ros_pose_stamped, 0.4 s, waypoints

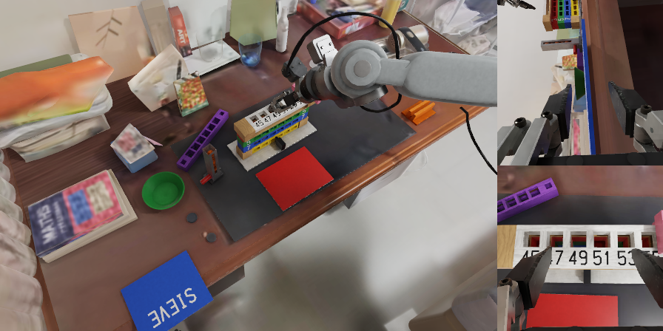R 706 -16 186, 56 9 -82, 14 -99 -1, 75. L 347 438 1, 83 -55 0, 0 0 -100, 34. Camera 231 308 814, 47 -22 -86, -44 -90 -1
right_pose: {position: {x: 0.7056, y: -0.0163, z: 0.1862}, orientation: {x: -0.952, y: -0.068, z: -0.296, w: 0.024}}
right_gripper: {position: 0.0750}
left_pose: {position: {x: 0.3465, y: 0.4378, z: 0.0012}, orientation: {x: -0.336, y: 0.622, z: -0.623, w: 0.334}}
left_gripper: {position: 0.0341}

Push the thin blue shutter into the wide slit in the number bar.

right_pose: {position: {x: 0.7056, y: -0.0164, z: 0.1860}, orientation: {x: -0.952, y: -0.069, z: -0.296, w: 0.024}}
right_gripper: {position: 0.0755}
left_pose: {position: {x: 0.3860, y: 0.4125, z: 0.0029}, orientation: {x: -0.341, y: 0.623, z: -0.619, w: 0.336}}
left_gripper: {position: 0.0324}
